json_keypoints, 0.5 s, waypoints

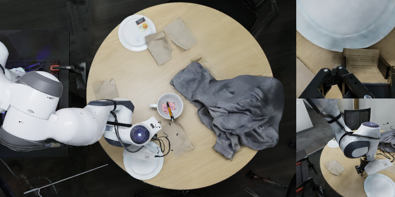R 522 -217 8, 0 0 -100, -97 23 0, 61. Camera 552 -211 1381, 0 12 -99, 100 -4 0
{"arm": {"points": [521.6, -217.4, 127.7, 561.1, -226.7, 7.7, 482.1, -208.2, 7.7]}}

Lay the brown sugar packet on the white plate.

{"arm": {"points": [513.8, -246.0, 132.8, 552.1, -220.4, 17.3, 488.7, -205.9, 17.8]}}
